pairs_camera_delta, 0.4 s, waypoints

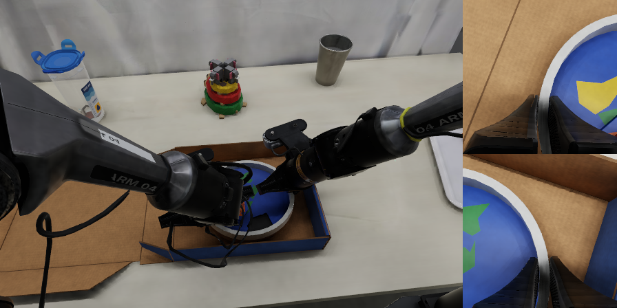R 112 52 606, -17 24 96, 91 -33 24, 9. L -52 105 559, -17 25 95, 93 -29 24, 9. Camera 548, -2 -63 -78

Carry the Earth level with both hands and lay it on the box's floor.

R: position x=+2 y=+10 z=+5 rotation rx=-1.4 ry=+0.0 rz=-0.1 grip=+13 | L: position x=-1 y=+12 z=+8 rotation rx=-1.6 ry=-0.2 rz=-1.7 grip=+13
